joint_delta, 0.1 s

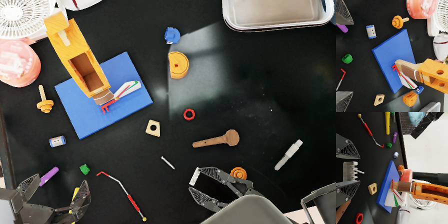R joints 15 -62 76 -122 -3 -20 -48, 162 -65 52, 79 55 -26, 59 -81 6, 41. L joints 44 53 24 -147 62 50 -3, 303 193 93, 51 -53 -68, -55 -81 21, 108. Camera 190 1 928, 16 -8 -98, -46 -89 0

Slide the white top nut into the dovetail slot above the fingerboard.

R476451488434493575540459 L500470393556399375440500
